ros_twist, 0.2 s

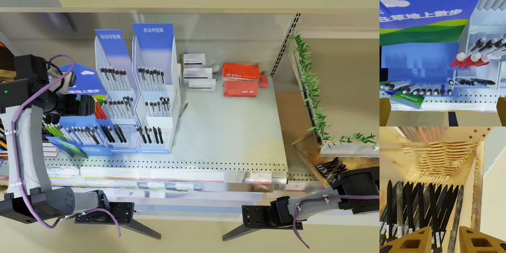R 115 -697 132, 48 -38 -79, -78 -60 -18, 20. L 275 360 422, 46 1 -89, 1 -100 0, 93. Camera -121 -28 1033, 48 3 -88, 3 -100 -2

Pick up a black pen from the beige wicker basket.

right_twist: {linear: {x: 0.145, y: 0.017, z: -0.104}, angular: {x: -0.28, y: 0.26, z: 0.21}}
right_gripper: {position: 0.014}
left_twist: {linear: {x: 0.000, y: 0.000, z: 0.000}, angular: {x: 0.00, y: 0.00, z: 0.00}}
left_gripper: {position: 0.093}
